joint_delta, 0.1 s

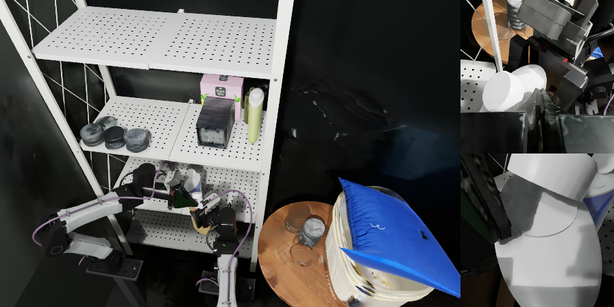R joints 9 22 16 2 -45 -1, 196 -78 202, 59 81 -5, 81 -59 -2, 48. L joints -43 62 48 3 44 1, 166 -83 283, 5 -99 -12, -99 -6 10, 0. Camera -445 -310 1234, 67 11 -73, 16 -99 0

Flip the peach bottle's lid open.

R499504505497487498456 L536526523531483510500
